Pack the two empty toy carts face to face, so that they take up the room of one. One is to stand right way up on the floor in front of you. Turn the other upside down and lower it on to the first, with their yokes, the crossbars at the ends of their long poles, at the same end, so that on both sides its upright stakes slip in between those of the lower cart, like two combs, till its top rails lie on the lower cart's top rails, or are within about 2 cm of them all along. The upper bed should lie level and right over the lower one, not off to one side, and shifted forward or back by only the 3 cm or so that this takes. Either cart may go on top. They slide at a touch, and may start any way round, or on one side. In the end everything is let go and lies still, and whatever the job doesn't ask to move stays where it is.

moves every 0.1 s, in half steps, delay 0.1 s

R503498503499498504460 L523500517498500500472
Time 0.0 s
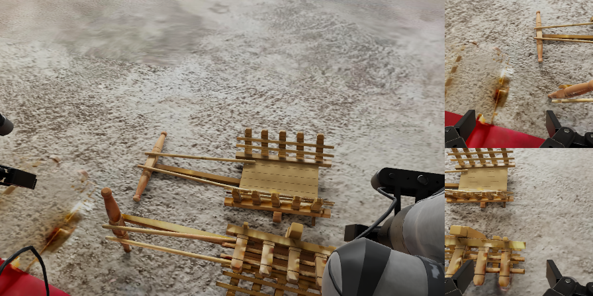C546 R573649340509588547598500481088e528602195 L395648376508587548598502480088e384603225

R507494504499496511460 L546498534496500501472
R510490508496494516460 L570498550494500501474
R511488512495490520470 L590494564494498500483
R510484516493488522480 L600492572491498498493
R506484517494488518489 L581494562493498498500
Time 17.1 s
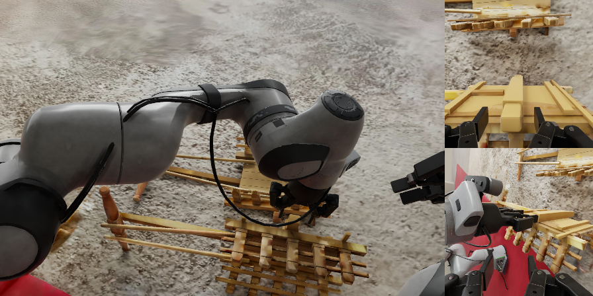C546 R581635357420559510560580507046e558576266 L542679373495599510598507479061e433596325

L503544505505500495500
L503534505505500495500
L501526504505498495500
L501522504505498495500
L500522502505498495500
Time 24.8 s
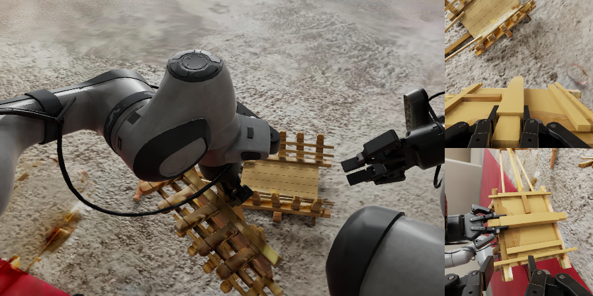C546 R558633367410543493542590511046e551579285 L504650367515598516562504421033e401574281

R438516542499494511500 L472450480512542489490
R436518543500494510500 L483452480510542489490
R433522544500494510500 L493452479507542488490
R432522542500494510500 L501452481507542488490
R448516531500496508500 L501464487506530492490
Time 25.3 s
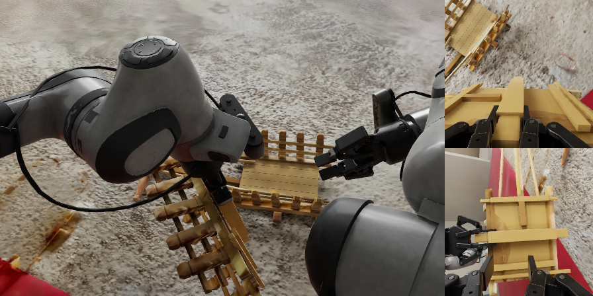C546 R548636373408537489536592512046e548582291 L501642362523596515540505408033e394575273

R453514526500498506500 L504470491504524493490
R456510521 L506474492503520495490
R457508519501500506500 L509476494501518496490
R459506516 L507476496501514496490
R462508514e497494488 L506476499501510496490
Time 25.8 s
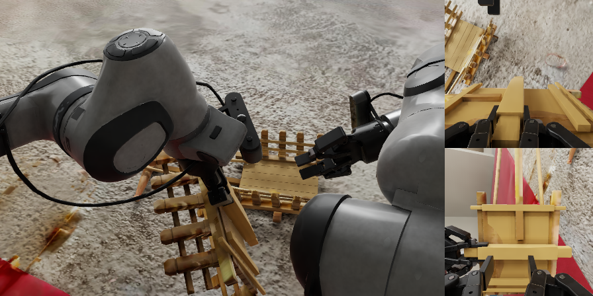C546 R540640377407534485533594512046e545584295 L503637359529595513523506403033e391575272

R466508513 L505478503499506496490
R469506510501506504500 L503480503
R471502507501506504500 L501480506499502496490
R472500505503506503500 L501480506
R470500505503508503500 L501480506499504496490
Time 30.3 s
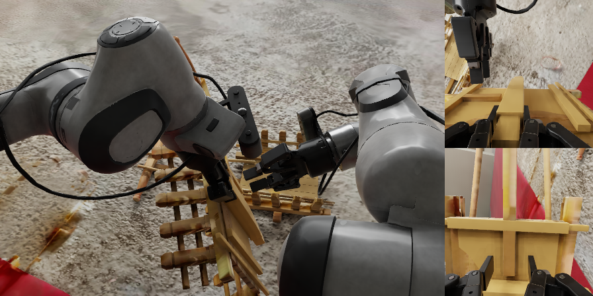C546 R514651377407534485532594513046e541580287 L504634358533594511516506401033e391575273

R470498487499506504500
R470498487499506504500
R470496487499506504500
R474496488499504504500
R481494488
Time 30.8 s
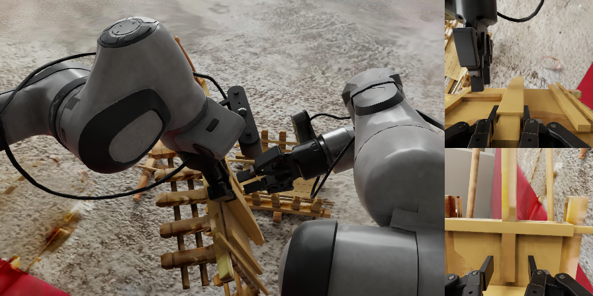C546 R511652377407533485532594512046e541579286 L504634358533594511516506401033e391575273

R485494491
R487494491
R487494491
R487494491
R489494490
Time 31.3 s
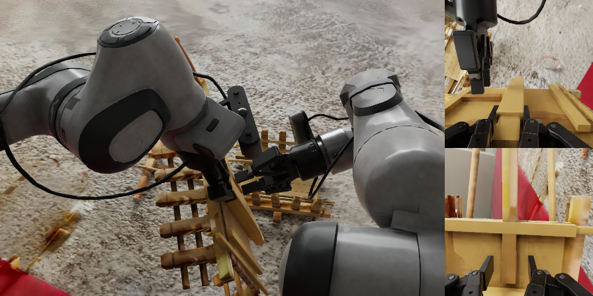C546 R510652376407533485531594512046e541579286 L504634358533594511516506401033e391575273

R492492494
R497494495
R501496498
hold
R502504501
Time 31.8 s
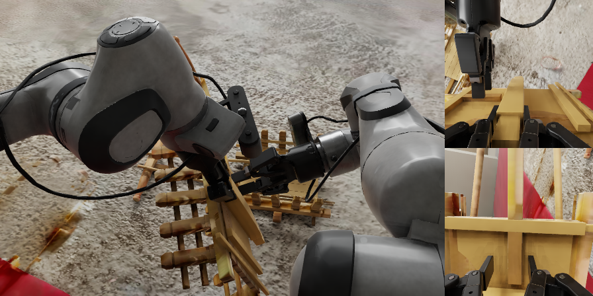C546 R508651375406531487530595511046e543578282 L504634358533594511516506401033e391575273

R503506503
R503506503
R503506503
R503506503
R503506503
R503506503
R502504501
R500504502
hold
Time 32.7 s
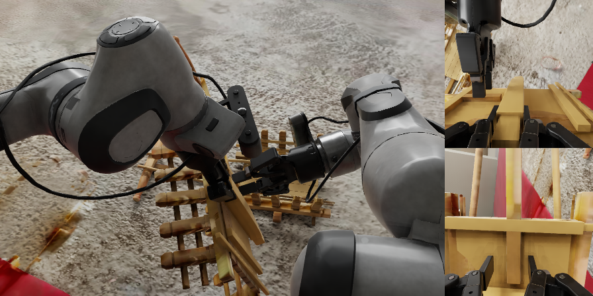C546 R509651375406531487530595511046e543578282 L504634358533594511516506401033e391575273

hold
hold
hold
hold
hold
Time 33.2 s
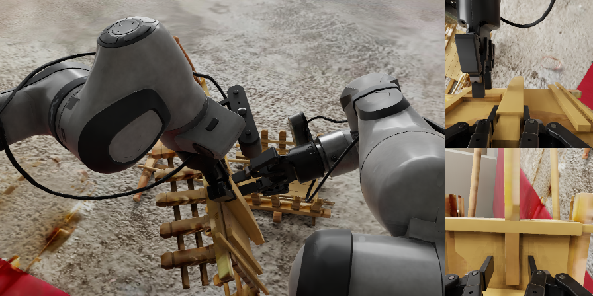C546 R509651375406532487530595511046e543578283 L504634358533594511516506401033e391575272

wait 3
R495502495
R491506496500498498500
R491508496
R488510495
R486510495
R486510495
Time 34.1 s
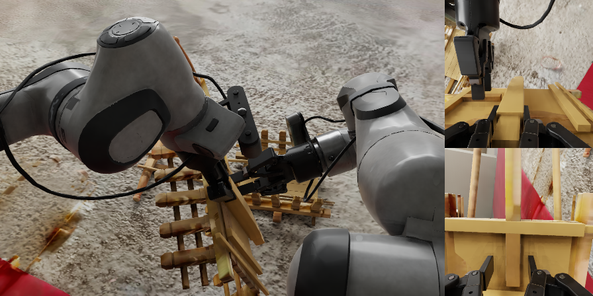C546 R508652375406532486530595511046e543578283 L504634358533594511516506401033e391575272

R484510496
R487510497500502498460
R489510497500502498460
R491510498500502498460
R493510498500502498467
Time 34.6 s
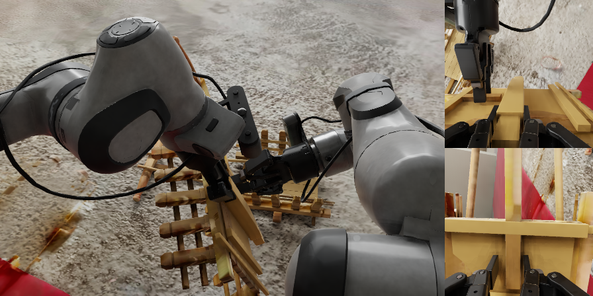C546 R506652375406532485530595511029e542578283 L504634358533594511516506401033e391575272

R493506498500502498476
R493502496500502500482 L504502499
R493502496500502500482 L504502499
R493502496500502500482 L504502499
R495500495 L504500499
R495498497 L506498500
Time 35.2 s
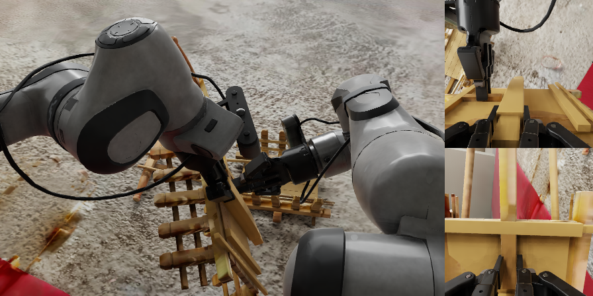C546 R506654375407533485531594511019e542578283 L504634358533594511516506402033e391575272

R497496497 L506496500
R497494497 L506494500
R497494497 L506494500
R497494497 L506494500
R497494497 L506494500
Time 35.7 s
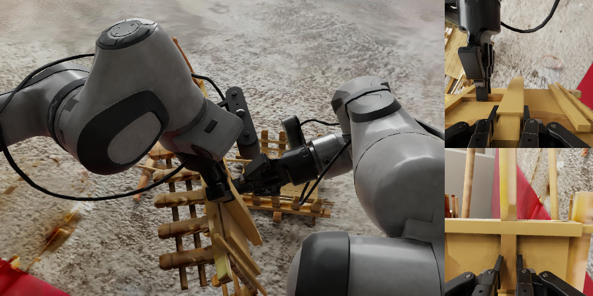C546 R506654375407533486531594511019e542578282 L503634358532594511516506401033e391575272

R497496497 L506496500
R497496497 L506496500
R497496497 L506496500
R497496497 L506496500
R497496497 L506496500
R497494497 L506498500
R497490497 L506502500
R497488497 L506504500
R497486497 L506506500
R497486497 L506506500500500500533
R497486497 L506506500500500500533
R497488497 L506508500500500500533
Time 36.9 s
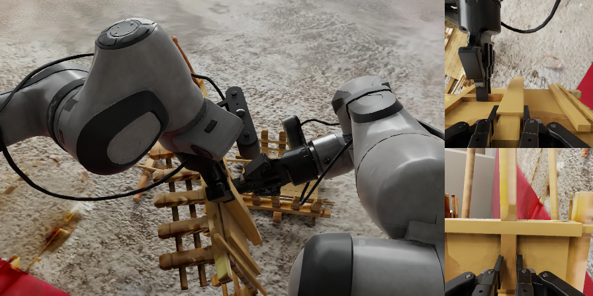C546 R506654375407533487532594511019e543578282 L504633358533594512516507402036e390575272

R497480497 L497518497497500503527
R502470501 L488534495493498506518
R509468504 L484540496493498506509
R509468504 L487536497493498506500
R509472504 L489526499495500505500
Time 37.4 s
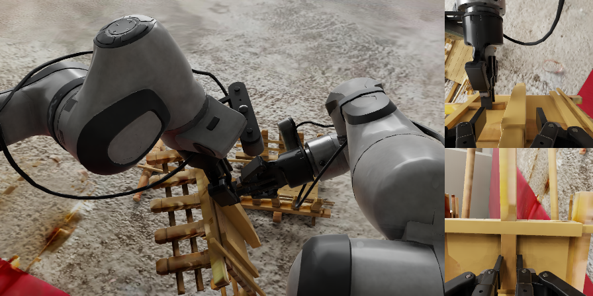C546 R504655374407534486533594511019e542578282 L506632359535593513516508402066e391575272

R507480502 L494512500
R503490503
L498496499
R496502501 L498496499
R494502501 L496496499
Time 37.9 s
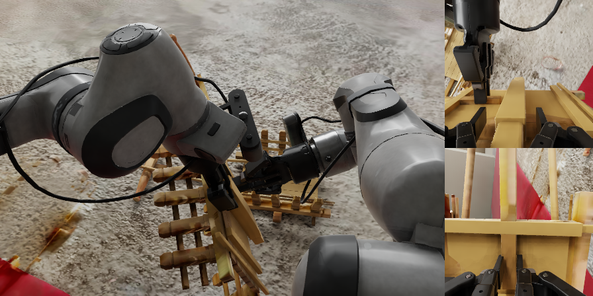C546 R506652374407533486531594511019e543577281 L505636358533594511516506402066e391575272

R494502501 L498496499
R494504501 L491472498
R495504503 L486448495
R497504505 L480422493
R499506504 L473404490
R500506506 L471408491
R501506504 L468408489
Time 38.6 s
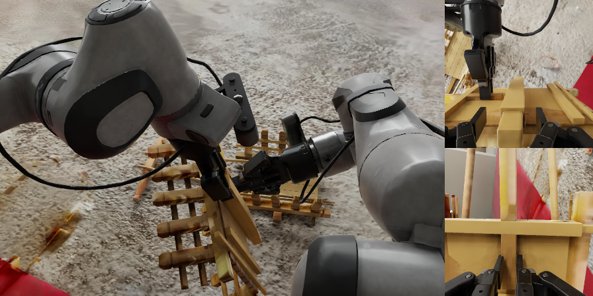C546 R505651374406532485531595511019e543578281 L502626357533594510516505401066e390575271

R501504504 L467410490
R501504504 L469418491
R505498505503498495490 L470426495
R508494506502494491490 L473434499504498499500
R515488511504486483490 L472450503507500496500
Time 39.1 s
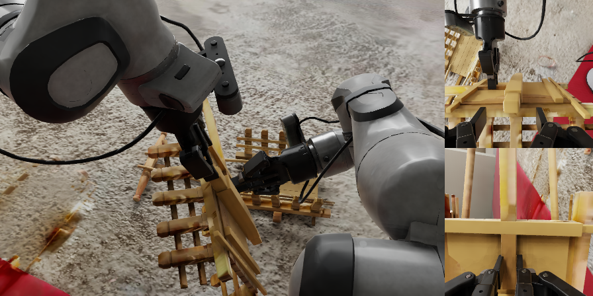C546 R505652375406532485531594510019e543578282 L496610355533594511516506401066e387576269

R523484511506478474490 L470462505509500496500
R530482513508468465490 L469482510513500495500
R535482518508464459490 L468496512515502494500
R536486528510462456490 L469516518517504494500
R537492534511462454490 L473526523520504491500
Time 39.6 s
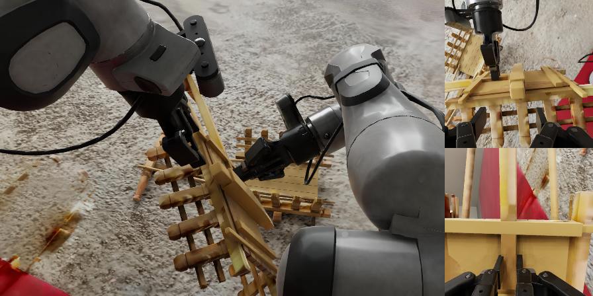C546 R508647378414545476541589520019e540579286 L491604356535593515518509402066e385577266

R539498540513460453490 L474536529522504490500
R542504545515460453490 L475542531524504490500
R544508551517460454490 L475546531524504490500
R545510555520460456490 L475548533524504490500
R546512559522458455490 L474550535524504490500
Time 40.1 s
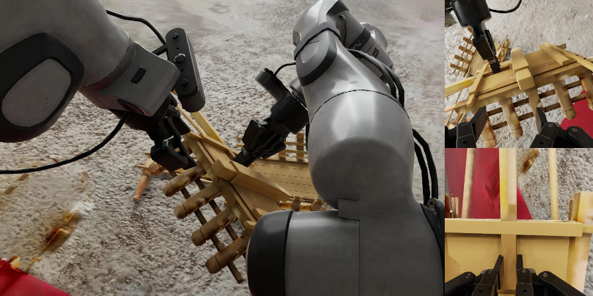C546 R510644384433565465554576537019e534584295 L487610361539589523519517403066e380579260

R547512563524458457490 L474550535524504490500
R546514569524458457490 L474552537524504490500
R547516573527458458490 L475554539524504490500
R546518577529458460490 L475556541522504490500
R547520579529458460490 L477558541522504490500
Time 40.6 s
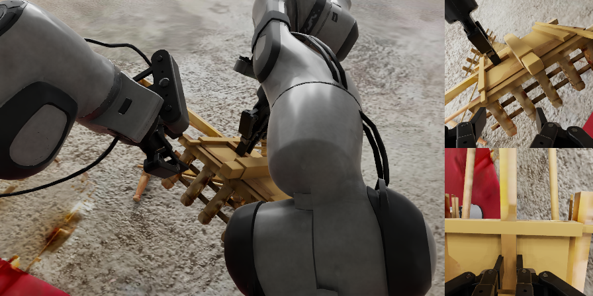C546 R513646394456582463557558559019e528591305 L483619368543585532520526406066e377581256

R546522585532458461490 L478560543522504490500
R548524593536460462490e489538538 L480562544522504488500
R548528601538460464490e489532530 L480564544522504488500
R547528606541458465490 L481566546522504488500
R546528608541458467490 L483570548522504488500
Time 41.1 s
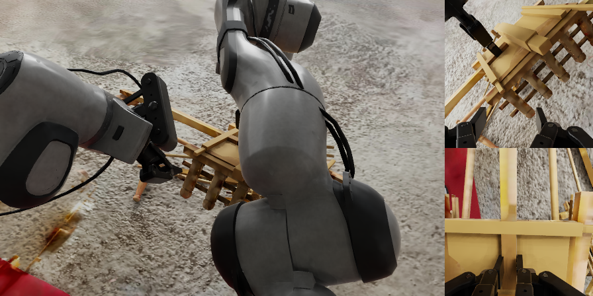C546 R514651407478593470550537579019e524598311 L479631377545579541521535409066e376581256

R545528613542458469490 L485572549522504488500
R543530613544458468490 L488576552522504488500
R541532614544458468490 L491580556520504489500
R536520588534466473490 L496562542516504492500
R535524582531468476490 L496560542515504492500
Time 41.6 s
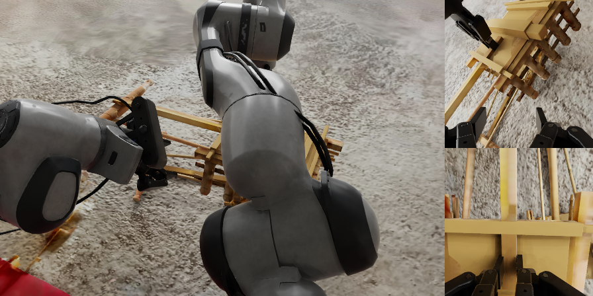C546 R516658422492599487537515592019e521601314 L475642385549572549523543413066e376580260

R537526583532468478490 L495556547516504492500
R540526587532470478490 L495554547516502492500
R538530585528474479490 L494552541515502494500
R535530576522478480490 L496544534514500497500
R531526568518480483490 L497532528512500497500
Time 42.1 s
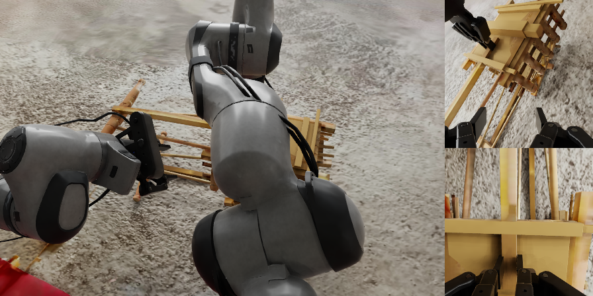C546 R517667436499600501525499597019e518605316 L473654393552567553525548416066e376576273

R531518565517482484490 L497522521510500498500
R531504556515484486490 L496514516510500498500
R529494557516486488490 L497506511508500500500
R528490555514488488490 L496502507508500500500
R526488553514488488490 L497500505508500500500
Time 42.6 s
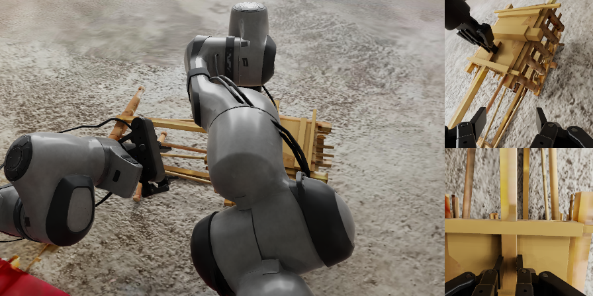C546 R517674440501600503521496598019e517609318 L473658396553565555525549417066e376575279

R523490552514488488490 L497498505508500500500
R523492550512488491490 L497498505508500500500
R521492550512490491490e517522520 L497502503
R520490549512490491490
R524486546512490491490
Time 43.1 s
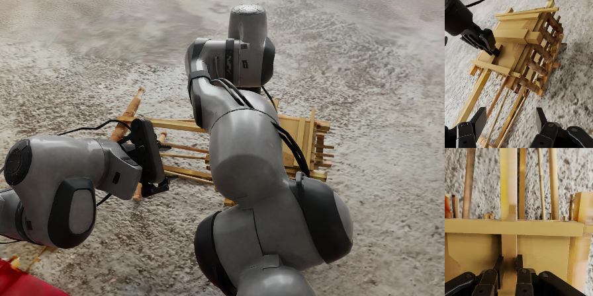C546 R517676444501600504520496598019e518612321 L473658397553563557525552418066e376575280

R529480540511492487490
R528476536513492486490
R527474533513492486490
R526474531511492487490
R526474531511492487490
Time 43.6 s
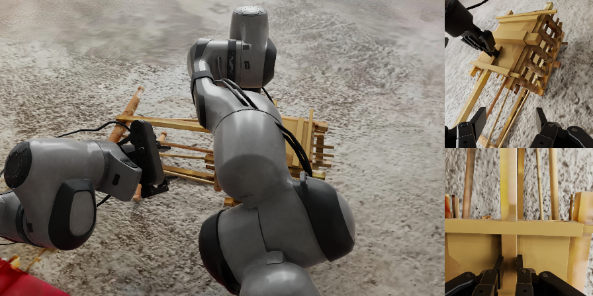C546 R517677445500600505520495598019e520613323 L473658397553563557525553419066e377575280

R525478527509492487490
R522486521508494490490
R514496513504496493490
R508504506
R502506501
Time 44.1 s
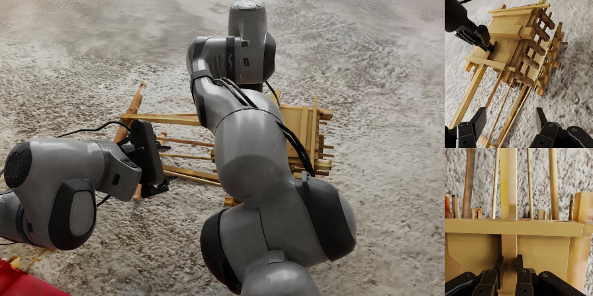C546 R520674449506599510517490598019e520614323 L473658397553563557525553419066e377575280

R500504498
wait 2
R500496498
R500496498
R497500497
R497504495499500502490
R497514497
R497522497497500503490
R500522498
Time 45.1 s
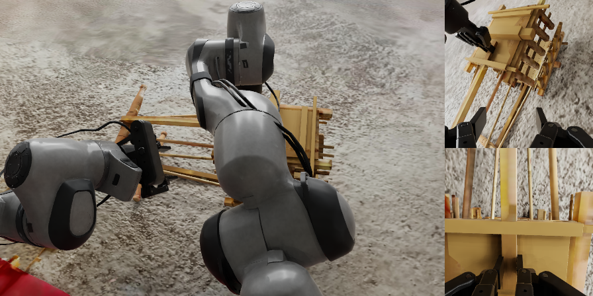C546 R520675449506599509516490598019e520614323 L473658397553563557525553419066e377575280

R500528498495500503490
R502530500
R500524500
R499524502497500503490
R497524503497500503490
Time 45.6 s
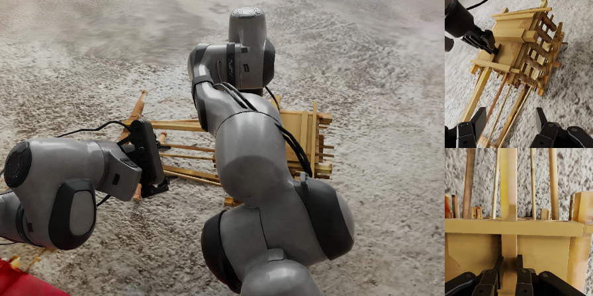C546 R521679449506600507516492598019e520616324 L473658397553563557525553419066e376575280

R495520503
R495524503495502503490
R495526503495502505490
R495522503495502505490
R496524501495502505490
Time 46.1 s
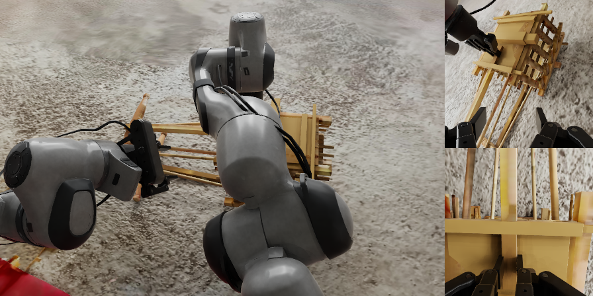C546 R522682450507600506516493598019e521618326 L473658397553563557525553419066e376575280

R494526500493502506490
R491522496493502506490
R491524496493502506490
R488528495495502505490
R487524491496502507490
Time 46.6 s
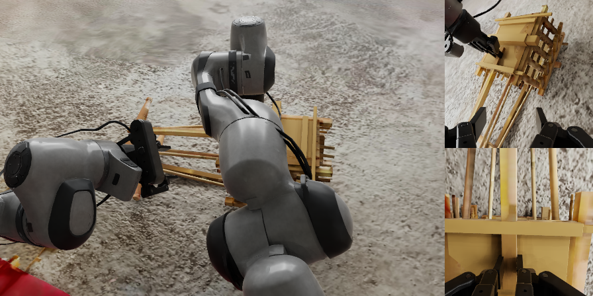C546 R523686451507600505516493599019e522621327 L473658397553563557525553419066e376575280

R485528491496502507490
R486532493496502507490
R488530493496502507490
R488532495498502507490
R491530496498502509490
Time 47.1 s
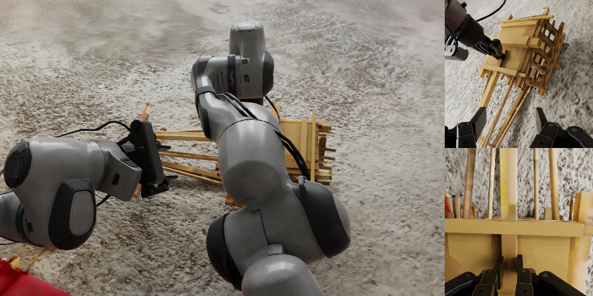C546 R523689450508600504515495599019e522623328 L473658397553563557525553419066e376575280

R491526496500502508490
R490528494498502509490
R492532494498502509490
R492534492498502509490
R492538494498502509490
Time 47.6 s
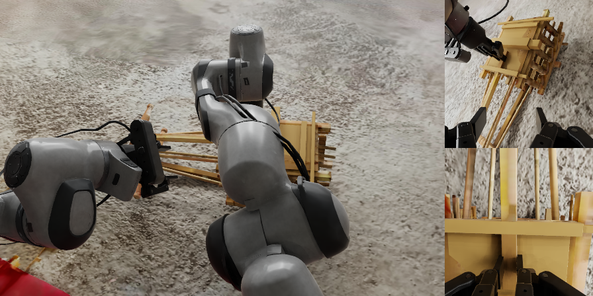C546 R523691451508600504515495599019e522623328 L473658397553563557525553419066e376575280

R492542492498502509490
R494542491498502507490
R492532492500502506490
R490524492500502506490
R489522490498502507490
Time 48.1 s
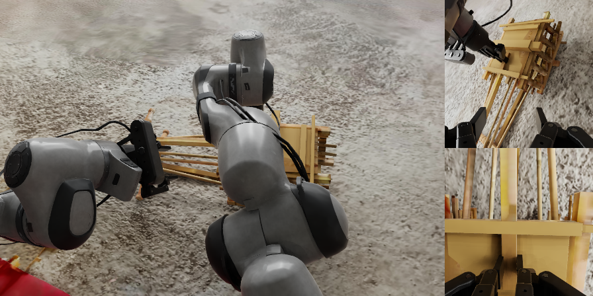C546 R523695451507600504516495599019e521624329 L473658397553563557525553419066e376575280

R489522488498502507490
R489520488498502507490
R489520488498502507490
R489520488498502507490
R490520486497502505490
R494520485
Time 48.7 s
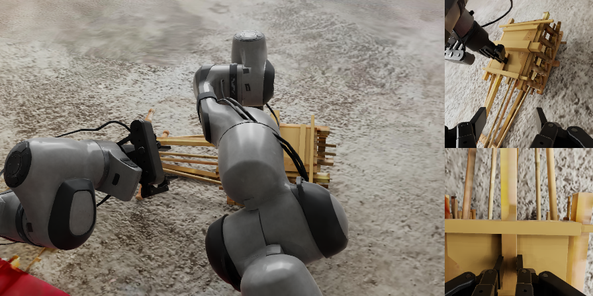C546 R523695452506600505516494599019e521624328 L473658397553563557525553419066e376575280

R494520485
R496520484
R497520486
R499520488
R500520490
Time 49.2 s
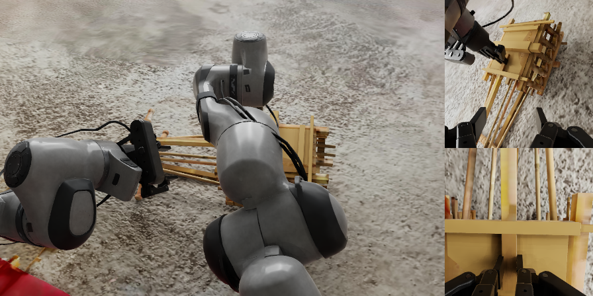C546 R522695451505600506516494598019e521622328 L473658397553563557525553419066e376575280

R502520491
R502520491
R502520491
R504508499498500499490
R506494509501498498490
R506496509501498498530
R506496509501498498530
R506496509501498498530
